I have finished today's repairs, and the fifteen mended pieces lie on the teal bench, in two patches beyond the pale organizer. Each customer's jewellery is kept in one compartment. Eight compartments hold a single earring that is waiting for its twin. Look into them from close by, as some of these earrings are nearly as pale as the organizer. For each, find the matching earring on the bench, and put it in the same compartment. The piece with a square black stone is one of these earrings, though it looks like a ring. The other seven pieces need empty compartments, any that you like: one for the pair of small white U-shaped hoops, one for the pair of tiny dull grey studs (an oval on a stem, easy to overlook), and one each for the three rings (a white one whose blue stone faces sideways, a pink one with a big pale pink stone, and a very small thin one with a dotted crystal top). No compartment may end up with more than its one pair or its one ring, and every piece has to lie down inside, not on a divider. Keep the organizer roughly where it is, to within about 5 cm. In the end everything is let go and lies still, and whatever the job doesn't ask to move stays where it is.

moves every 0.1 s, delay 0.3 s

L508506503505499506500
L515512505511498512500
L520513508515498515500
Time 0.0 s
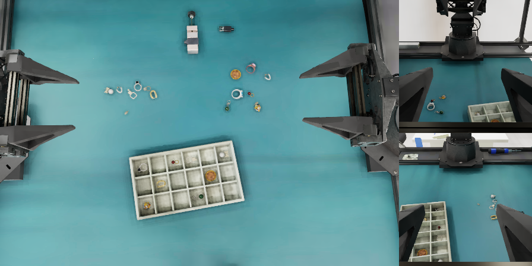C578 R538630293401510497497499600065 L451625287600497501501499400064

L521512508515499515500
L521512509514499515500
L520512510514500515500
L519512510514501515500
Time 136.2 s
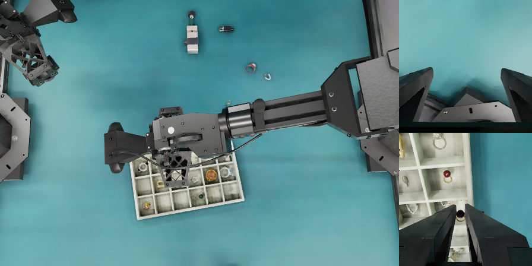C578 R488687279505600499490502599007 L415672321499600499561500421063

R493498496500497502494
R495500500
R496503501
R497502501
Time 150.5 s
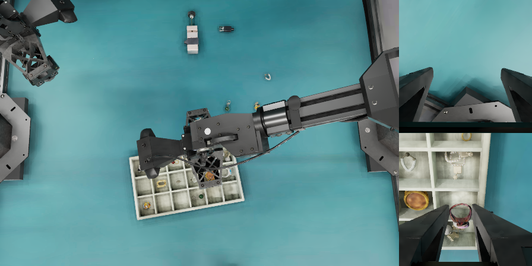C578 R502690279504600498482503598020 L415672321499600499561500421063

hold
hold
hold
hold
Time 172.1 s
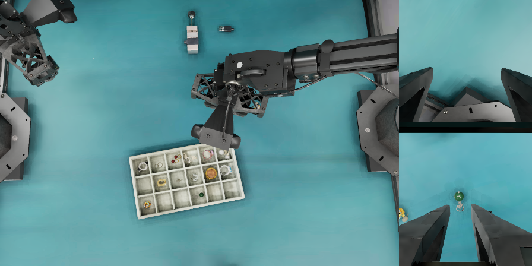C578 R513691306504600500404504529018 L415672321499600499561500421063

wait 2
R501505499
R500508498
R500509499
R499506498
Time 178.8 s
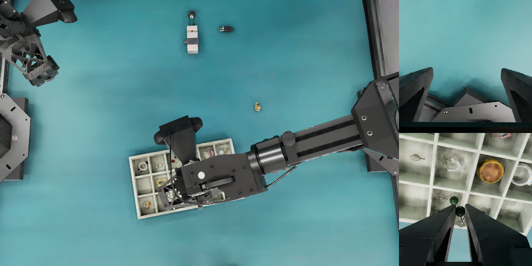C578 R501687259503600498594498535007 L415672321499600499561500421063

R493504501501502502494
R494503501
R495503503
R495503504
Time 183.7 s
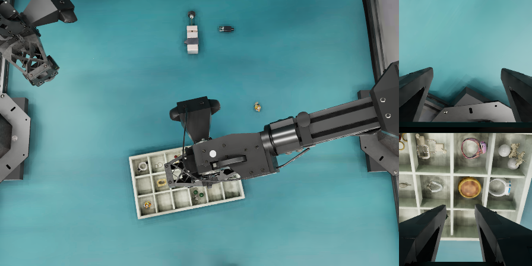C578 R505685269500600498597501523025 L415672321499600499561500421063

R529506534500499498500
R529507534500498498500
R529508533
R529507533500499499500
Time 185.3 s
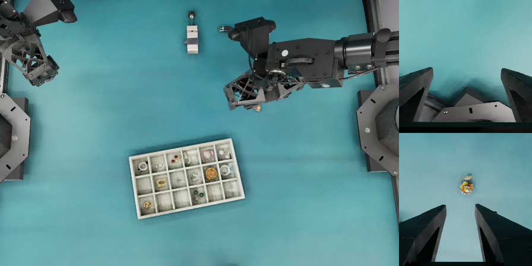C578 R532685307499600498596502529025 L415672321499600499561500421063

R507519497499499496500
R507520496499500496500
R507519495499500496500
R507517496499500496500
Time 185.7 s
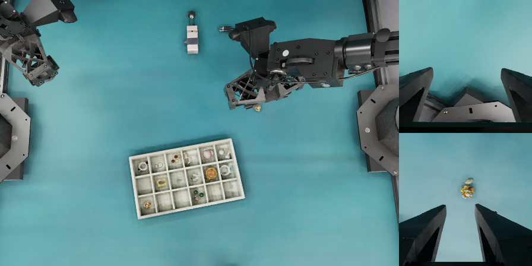C578 R532687307497600498595503530025 L415672321499600499561500421063

R507515496499500496500
R507513496499500496500
R507513496499500495500
R507513496499500495500
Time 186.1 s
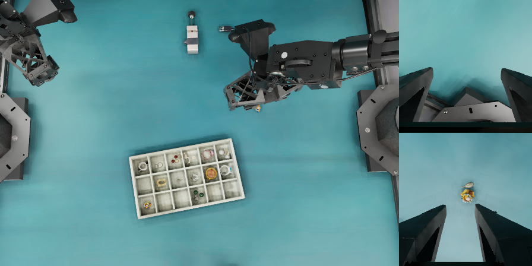C578 R531689307497600498595504530025 L415672321499600499561500421063

R506512496499500496500
R505509497
R503505497
R502503498
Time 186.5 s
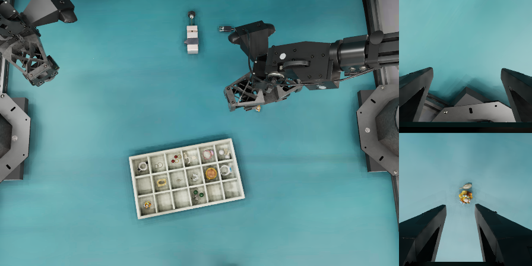C578 R532690307499600497596502529025 L415672321499600499561500421063

hold
hold
hold
hold
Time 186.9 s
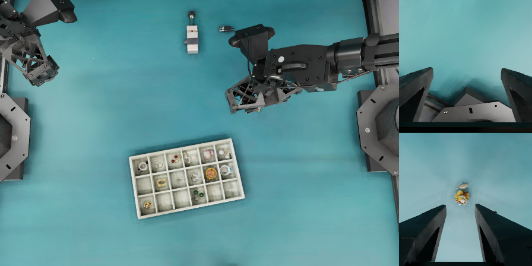C578 R533692306500600497595501530025 L415672321499600499561500421063

R501505501
R501508501
R501509502
R500506502
R500506501
R500506502
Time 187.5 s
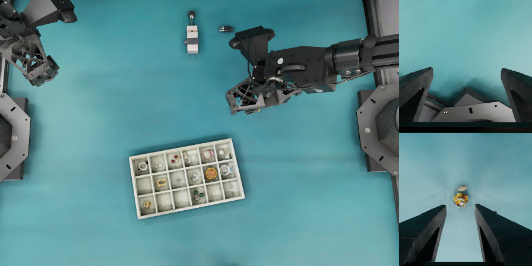C578 R533693306500600497595500530025 L415672321499600499561500421063

R500506502
R501505501
R501505501
R500503501
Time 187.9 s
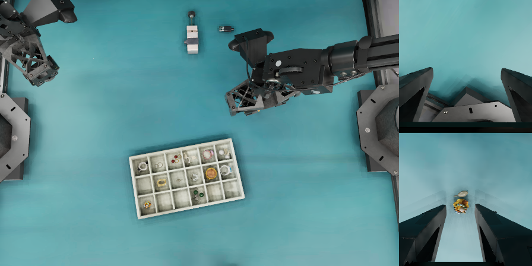C578 R533696306500600497595500530025 L415672321499600499561500421063

R501502501
hold
hold
hold
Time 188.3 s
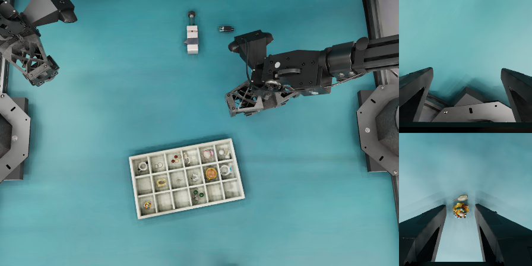C578 R533697306500600497595501530025 L415672321499600499561500421063

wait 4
R500500501501500500482
R500500501501500500482
R500499501500500500490
R500500501500500500495
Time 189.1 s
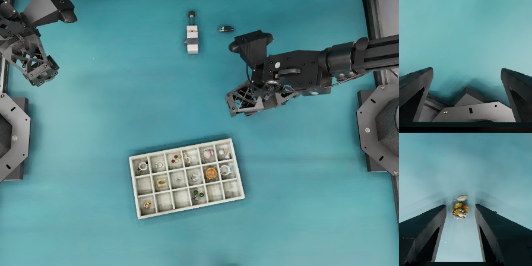C578 R534697306500600497595501530021 L415672321499600499561500421063

R500500500500500500495
R500500500500500500495
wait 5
R497492501
R494484501
R493474501
R492467501
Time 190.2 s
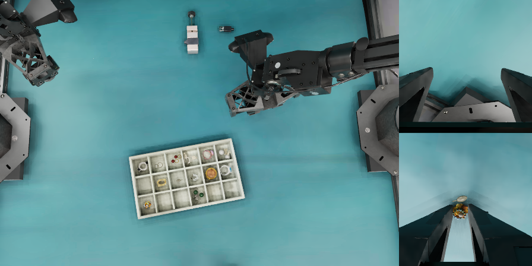C578 R534697306501600497595500530013 L415672321499600499561500421063

R489469499501492503490
R486472496501483503490
R478475486500478503490
R469476478500477504490
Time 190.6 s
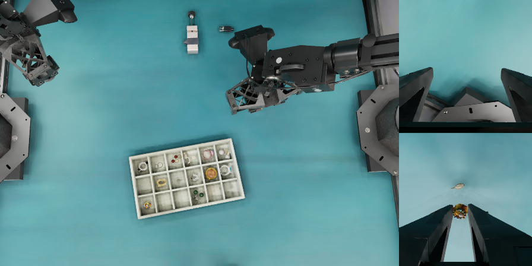C578 R534691306503600497595498531012 L415672321499600499561500421063

R474482481500484504490
R473490479500486504490
R470495476500485503490
R469496475500484503490
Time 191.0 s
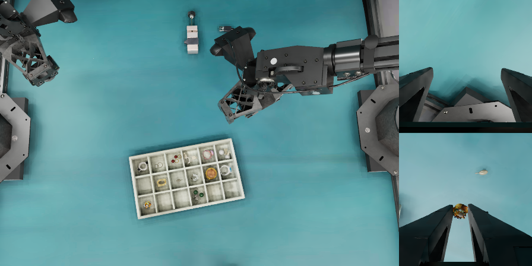C578 R528684302502600497585500552012 L415672321499600499561500421063

R468496472500483503490
R466495472500483504490
R468495475500485504490
R468495473500484504490
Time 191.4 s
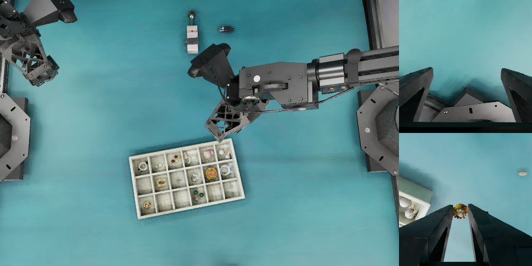C578 R519684294501600497573502568012 L415672321499600499561500421063

R466494472500483504490
R469494474500485504490
R468493472500484504490
R466494471500483504490
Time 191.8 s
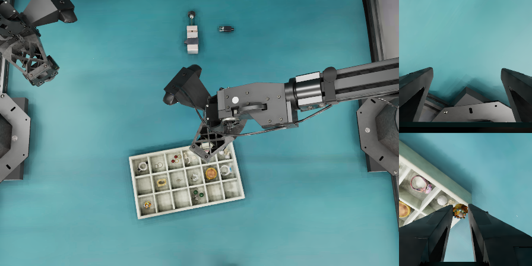C578 R509684286499600497558503581012 L415672321499600499561500421063

R468493474500484504490
R468493472500484505490
R466492471500483505490
R469491473500485505490
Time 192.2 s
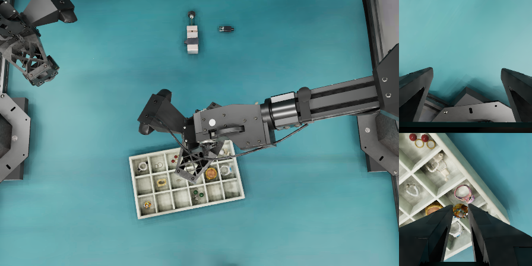C578 R500685279498600497543504590012 L415672321499600499561500421063

R469491471500484505490
R466491471500483505490
R468490473500485505490
R468490471500484505490
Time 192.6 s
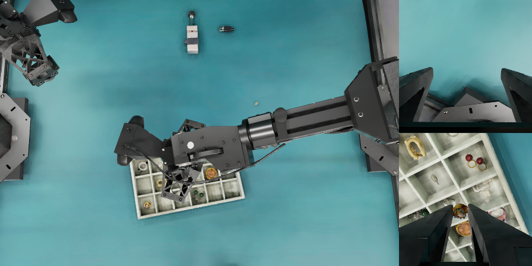C578 R491685271496600496525505597012 L415672321499600499561500421063

R468489471501484505490
R471489473501485505490
R480488480500490504490
R482487484500489505490
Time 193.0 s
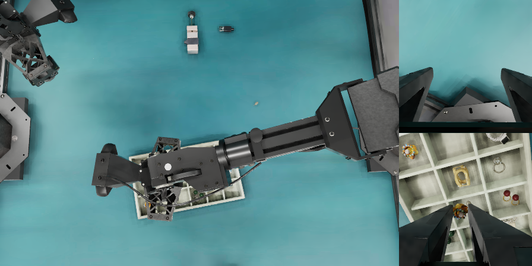C578 R479686262495600496504504600012 L415672321499600499561500421063

R482488485500486505490
R483488486500485505490
R488491488500491504490
R493493491499496504490
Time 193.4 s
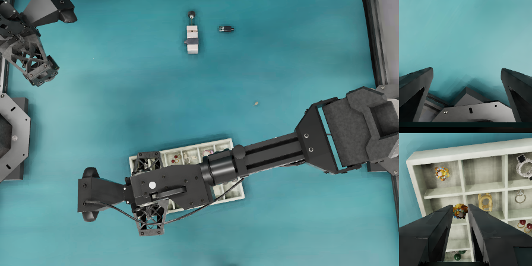C578 R474687257494600496491503600012 L415672321499600499561500421063

R494495494499498504490
R495494495499499503490
R497496497
R496496497499499503490
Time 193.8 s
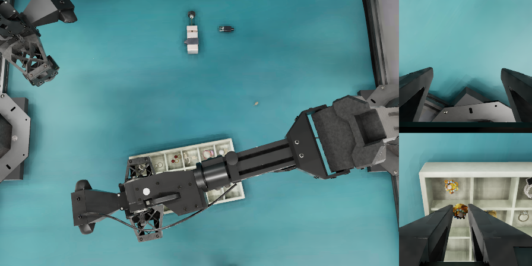C578 R472689255493600496482503598012 L415672321499600499561500421063

R496495498499499503490
R497494498
R497492498
R497491498
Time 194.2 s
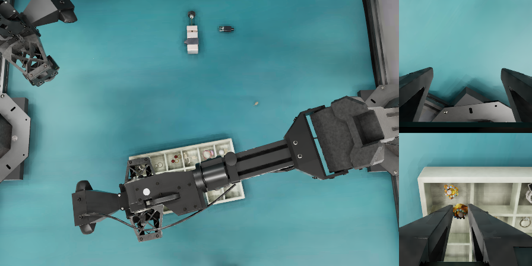C578 R471691255493600496482503598012 L415672321499600499561500421063

R497491498
R497490498
R497491498
R497491499
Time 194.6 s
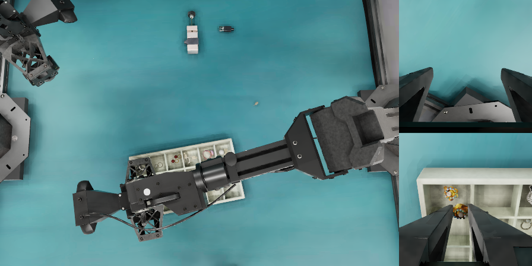C578 R471691255493600496481503598012 L415672321499600499561500421063

R498491498
R497491499
R498492499
R498493499
R498493499
R499496499
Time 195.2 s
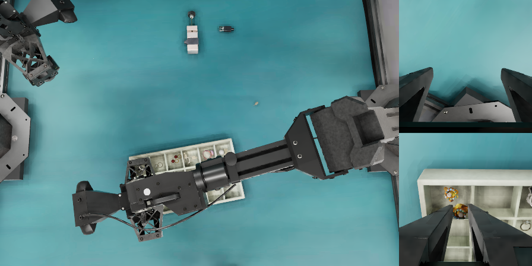C578 R471691255492600496481503598012 L415672321499600499561500421063

R499497499
hold
hold
hold
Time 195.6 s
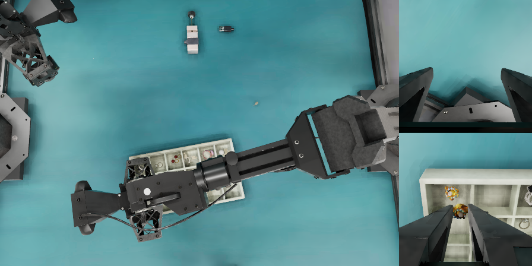C578 R471690255492600496481503598012 L415672321499600499561500421063

hold
R500500500500500500514
R500500501500500500506
hold
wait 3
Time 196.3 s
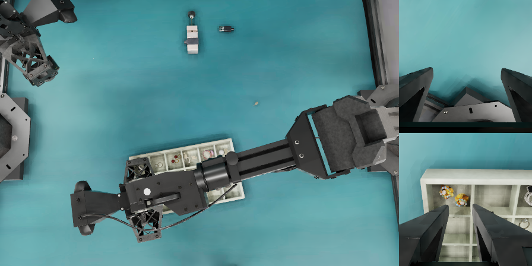C578 R471689255491600496481503598019 L415672321499600499561500421063

hold
R497495499
R495491498
R500494502500498499500
R507503506501496498500
R518507517502495497500
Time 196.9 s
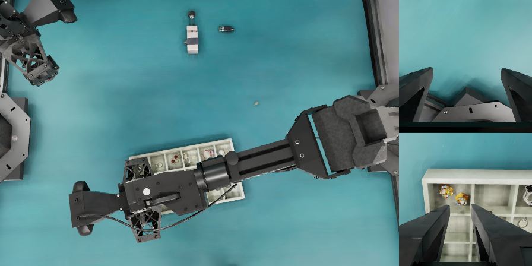C578 R469685254490599495480503598018 L415672321499600499561500421063

R526504527502496498500
R523503526501498498500
R524504530501499498500
R528506532501498497500
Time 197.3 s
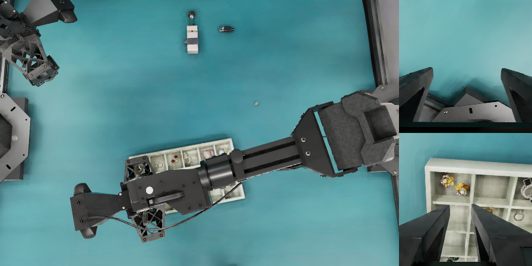C578 R473685256492600495474502597018 L415672321499600499561500421063

R532506534501498497500
R533507535501498496500
R534508535501498496500
R534509534501498496500
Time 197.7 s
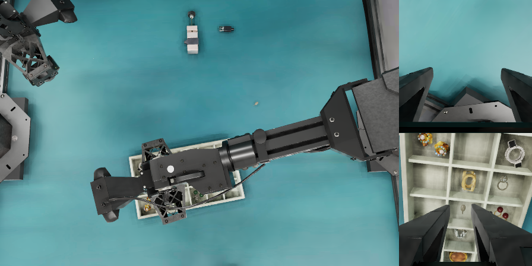C578 R482684264492600496469501595018 L415672321499600499561500421063

R523509524501500497500
R524509524501500497500
R529510527501499496500
R534511532501498495500
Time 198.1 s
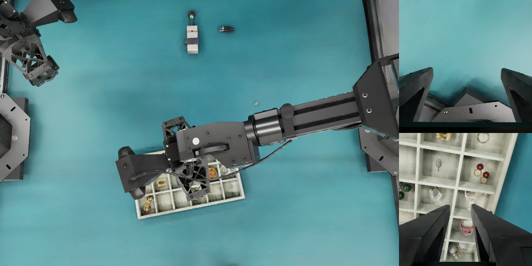C578 R492683275494600497465501594018 L415672321499600499561500421063

R524511525501500496500
R525511524500500496500
R530512526500498495500
R535511531501498495500
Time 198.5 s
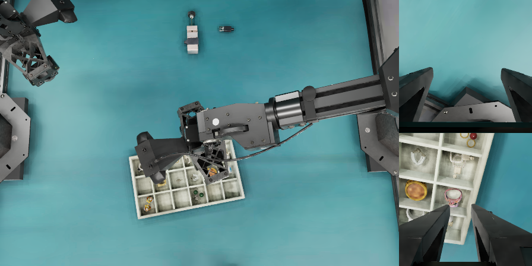C578 R501683283495600497462501593018 L415672321499600499561500421063

R536512534501499495500
R537512534501498495500
R537514533501498494500
R538514533501498494500
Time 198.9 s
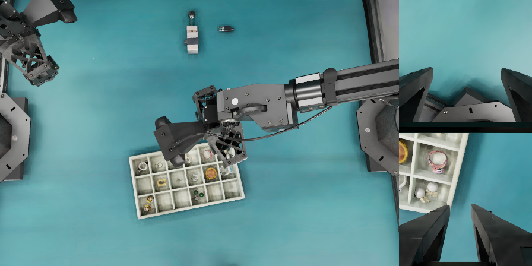C578 R508683290497600497458501591018 L415672321499600499561500421063

R538514532500498494500
R535513528500499495500
R528514521500500495500
R524515517500499494500
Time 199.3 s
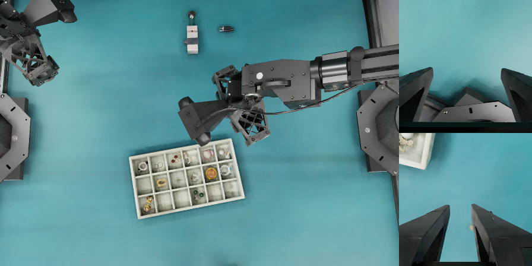C578 R520683302499600499453501588018 L415672321499600499561500421063

R523516514500498494500
R522515514499498494500
R518514511499499495500
R513517507499501495500
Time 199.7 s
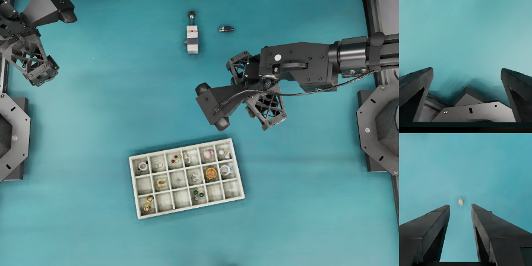C578 R526684307500600499451501587018 L415672321499600499561500421063

R510520503499501495500
R510522501499501495500
R510523501499501495500
R511524500499502494500
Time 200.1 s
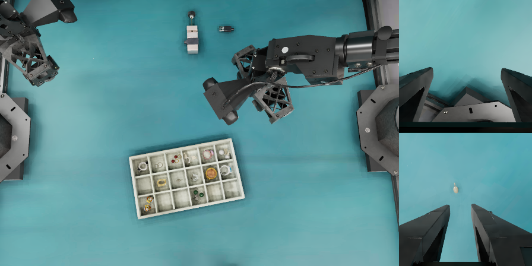C578 R529684310500600500449500586018 L415672321499600499561500421063

R510525499499501494500
R510525499499501493500
R510522499499501493500
R511520499498502493500
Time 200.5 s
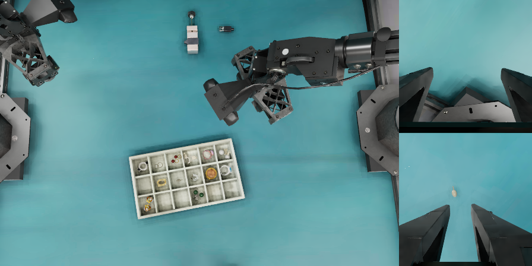C578 R528686310498600500449499586018 L415672321499600499561500421063

R511519498498502494500
R511518499499502494500
R510518499499501494500
R510518499499501494500
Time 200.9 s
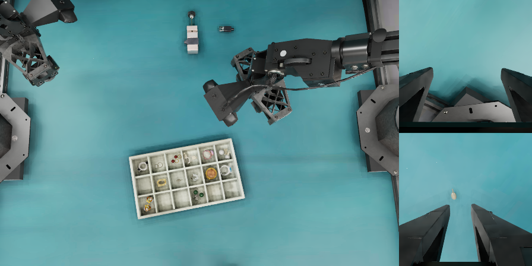C578 R528687310499600500449500586018 L415672321499600499561500421063

R508514499499501495500
R506508500499501497500
R503504500
R501501500
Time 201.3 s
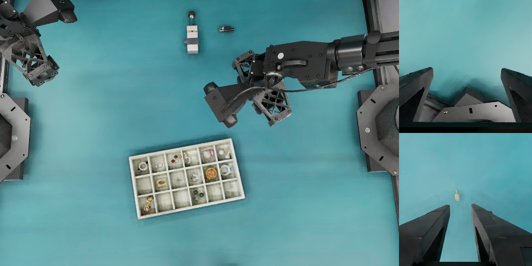C578 R530691310503600499449502586018 L415672321499600499561500421063

hold
hold
hold
hold
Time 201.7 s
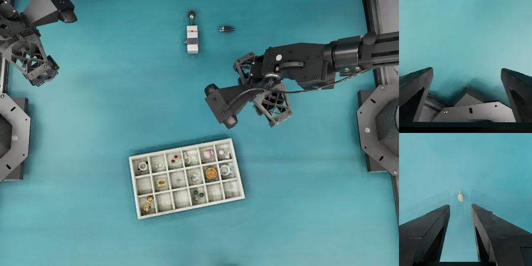C578 R531692310504600499450503586018 L415672321499600499561500421063

R500505501500501500500
R501509502500503500500
R500510502500503500500
R500507502500503501500
R501507502
R500508502
R500507501
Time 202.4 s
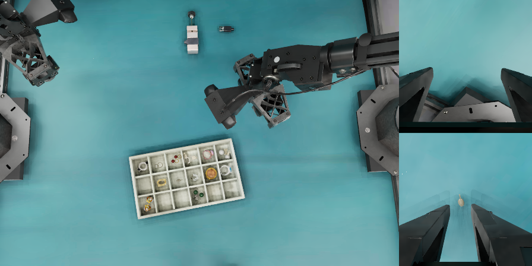C578 R531694310505600498451504587018 L415672321499600499561500421063

R500506501
R501505500
R500503500
hold
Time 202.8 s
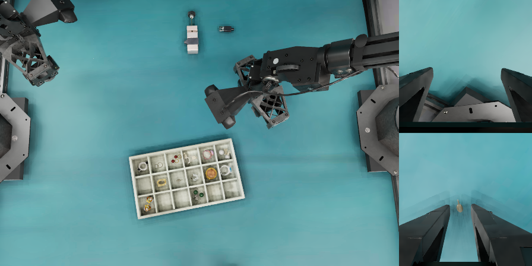C578 R531697310504600498452503588018 L415672321499600499561500421063

hold
hold
R500501500500500500482
R501501500500500499482
R501501499500500499494
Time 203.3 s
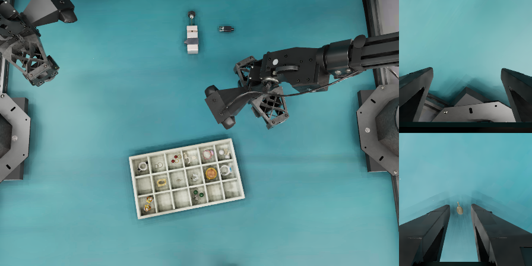C578 R531697310504600498453503588018 L415672321499600499561500421063

hold
hold
hold
hold
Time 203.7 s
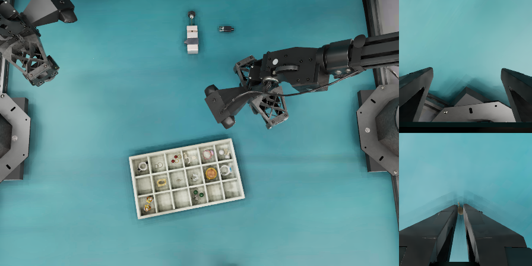C578 R531697310504600499453503588004 L415672321499600499561500421063

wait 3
R498492501
R495484501
R493475501
R492468502
R489469498501502504496
R486474494501505504496
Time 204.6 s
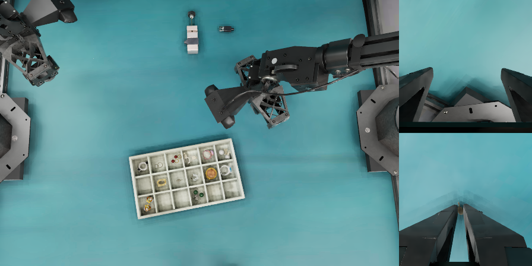C578 R532696310507600498453505588004 L415672321499600499561500421063

R478479483501505503496
R470482474501504503496
R472486475501502503496
R472491474501502502496
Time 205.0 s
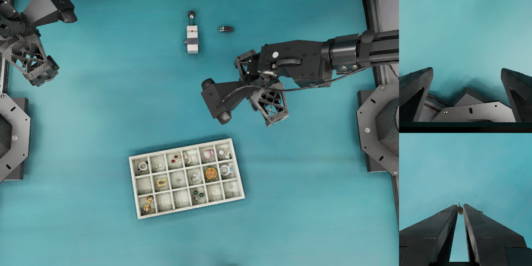C578 R530689309507600498458505591004 L415672321499600499561500421063

R470493473500503501496
R467494469500503502496
R475493477
R475494477500501502496
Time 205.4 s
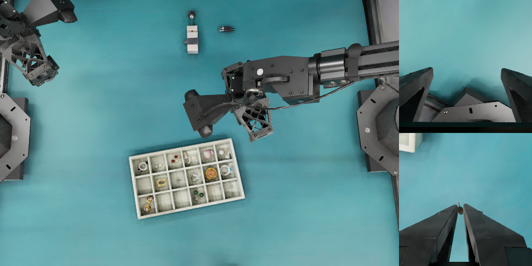C578 R522686301506600498463504593004 L415672321499600499561500421063

R471493475500503502496
R467493469500503502496
R475493475
R475492475500501502496
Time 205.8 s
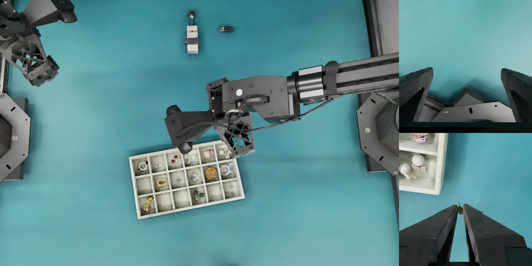C578 R514687293506600498467503594004 L415672321499600499561500421063

R471492473500503503496
R468493468500503503496
R476492475500501503496
R475491475500501503496
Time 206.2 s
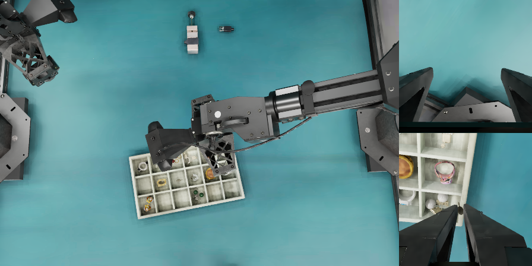C578 R506687284507600499471503596004 L415672321499600499561500421063

R471491473500503503496
R468491470500503503496
R475490475500501503496
R478490478500502503496
